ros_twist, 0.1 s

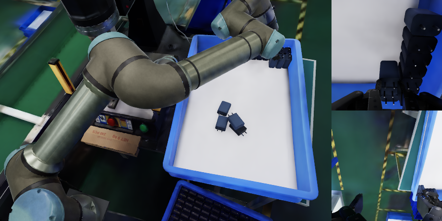R 375 -437 422, 49 0 -87, -3 100 -1, 87. L 764 -159 68, 1 -50 -87, 100 7 -3, 29. Camera 76 -3 740, 44 26 -86, 28 -95 -14

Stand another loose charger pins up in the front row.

right_twist: {linear: {x: 0.000, y: 0.000, z: 0.000}, angular: {x: 0.00, y: 0.00, z: 0.00}}
right_gripper: {position: 0.087}
left_twist: {linear: {x: 0.000, y: 0.003, z: 0.030}, angular: {x: 0.00, y: 0.00, z: 0.00}}
left_gripper: {position: 0.034}
